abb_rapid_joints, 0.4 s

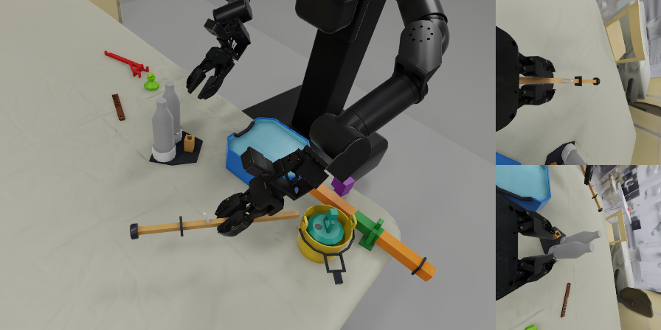R joints 8 -35 34 -128 -51 25 -47, 402 -101 154, 81 15 -57, 9 -99 -13, 38. L joints -72 49 -95 -59 73 15 -19, 641 336 139, 60 -35 -72, -51 -86 -2, 14. Camera 989 687 865, -52 -46 -72, -75 65 13
T_ROB_R: MoveAbsJ [8.2,-35.2,33.6,-128.1,-50.8,25.4,-46.7], vmax, fine, tool0;
T_ROB_R: g_MoveTo 38.1;
T_ROB_L: MoveAbsJ [-71.5,49.5,-95.4,-58.7,72.8,15.2,-18.8], vmax, fine, tool0;
T_ROB_L: g_MoveTo 14.0;

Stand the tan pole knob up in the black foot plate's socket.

T_ROB_R: MoveAbsJ [17.1,-34.6,28.7,-136.9,-58.5,23.8,-48.9], vmax, fine, tool0;
T_ROB_R: g_MoveTo 33.6;
T_ROB_L: MoveAbsJ [-73.9,58.4,-94.8,-77.3,72.7,16.1,-8.5], vmax, fine, tool0;
T_ROB_L: g_MoveTo 0.0;
